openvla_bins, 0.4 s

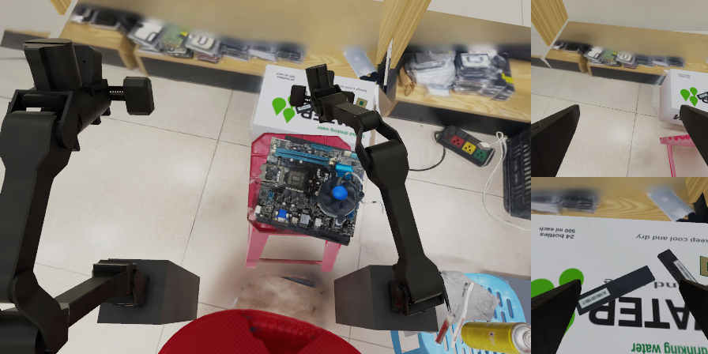R 175 -257 1123, 12 -35 93, 99 14 -7, 86. L -288 -173 664, 0 -49 87, 100 2 2, 86. Camera 840, 1 -35 -94

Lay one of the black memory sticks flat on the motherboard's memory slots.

129 132 165 134 131 138 254 128 128 128 128 128 128 255
